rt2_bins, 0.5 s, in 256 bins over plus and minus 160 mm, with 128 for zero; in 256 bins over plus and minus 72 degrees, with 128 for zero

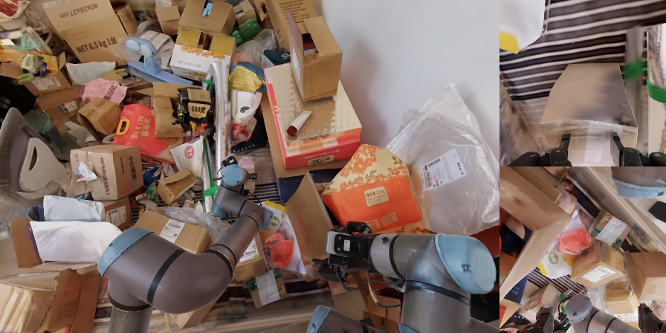R 270 -178 497, 39 31 -87, -62 79 1, 88. L 731 -58 148, 48 -20 -85, 29 95 -6, 45. Camera 148 43 1115, 54 -12 -83, -22 -98 0

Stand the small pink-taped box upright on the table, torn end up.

0 128 128 128 128 128 128 0 124 129 128 128 128 128 124
